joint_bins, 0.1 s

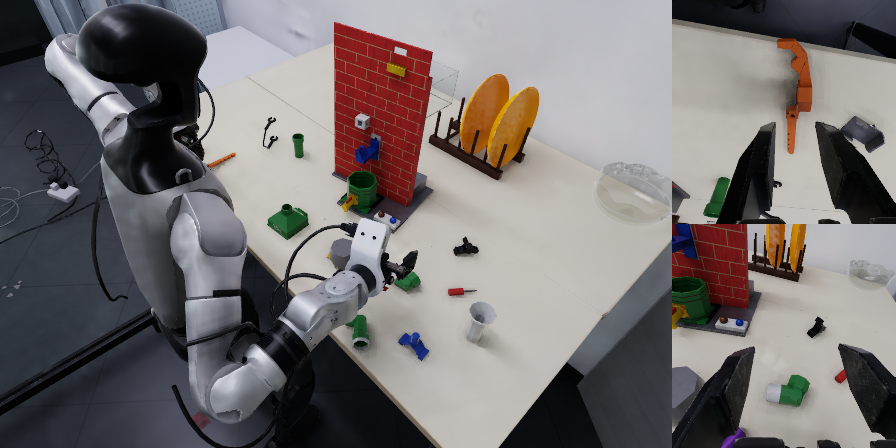R joints 24 -44 -20 -39 39 22 8, 270 -222 121, 94 23 -25, 27 -95 15, 61. L joints -46 121 -66 -17 59 -47 -3, 151 319 61, 18 -1 -98, -17 98 -4, 28. Camera -118 -534 683, 44 54 -72, 77 -64 0

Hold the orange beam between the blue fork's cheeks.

128 128 128 128 128 128 128 181 128 128 128 127 128 130 128 86
